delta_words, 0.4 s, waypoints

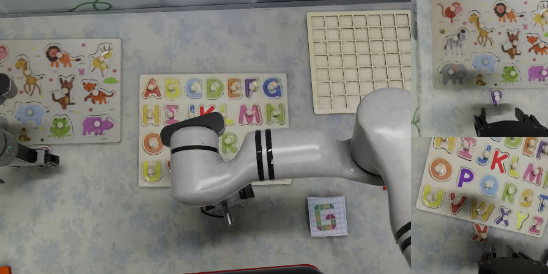R 50 822 47, 20 98 -9, 95 -16 27, 28. L -320 816 121, 0 100 0, 100 0 2, 64. Camera 867, 0 98 20, 100 0 0

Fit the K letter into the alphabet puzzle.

R near 2 tipnear 7 ccw 32 tipleft 3 open 1 L right 0
